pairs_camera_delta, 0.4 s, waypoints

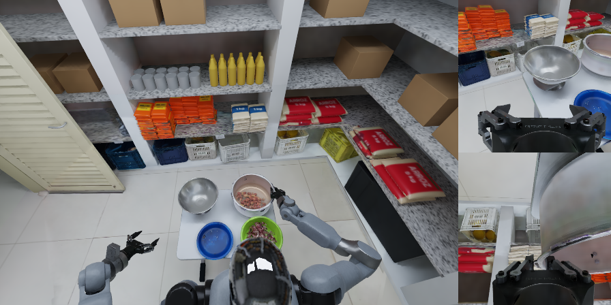R 282 232 1331, -11 -24 97, -99 11 -9, 19. L -389 406 1014, 31 -17 93, 93 24 -27, 102. Camera 1283, -3 -66 -75

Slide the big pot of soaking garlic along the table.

R: position x=+5 y=-2 z=+1 rotation rx=+0.0 ry=+0.3 rz=+0.0 grip=+23
